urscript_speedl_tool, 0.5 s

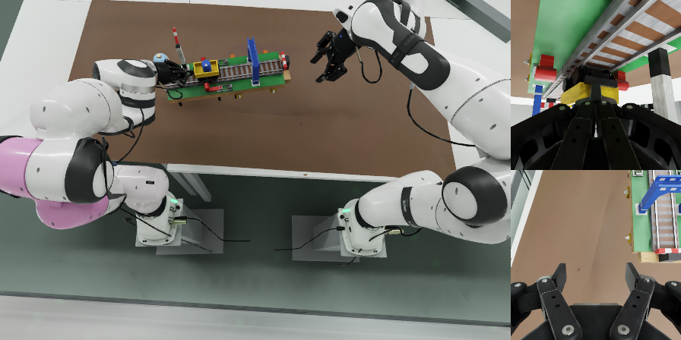R 202 768 573, -47 88 -7, -17 -1 99, 70. L -233 906 664, 62 63 48, -61 0 79, 0. Camera 1042, 1 95 30, 100 -1 0

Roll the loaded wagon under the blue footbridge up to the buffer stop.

speedl(in_tool([0.000, 0.000, 0.000, 0.00, 0.00, 0.00]), a=5) # right
rq_move(52) # right
speedl(in_tool([-0.044, -0.038, 0.053, 0.00, 0.00, 0.00]), a=5) # left
rq_move(255) # left
